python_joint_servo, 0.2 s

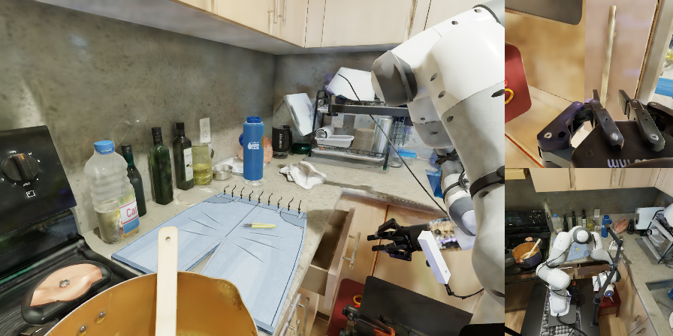R joints -37 39 -50 -144 102 95 -80, 189 -400 -64, 85 -6 -52, 52 4 85, 35. Camera 201 372 432, 47 -81 -34, -86 -51 1
arm.servo_j([-0.644, 0.683, -0.873, -2.506, 1.783, 1.650, -1.401])
arm.gripper.move(0.035)

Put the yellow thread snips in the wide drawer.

arm.servo_j([-0.291, 0.239, -1.094, -2.703, 1.658, 2.008, -1.245])
arm.gripper.move(0.044)
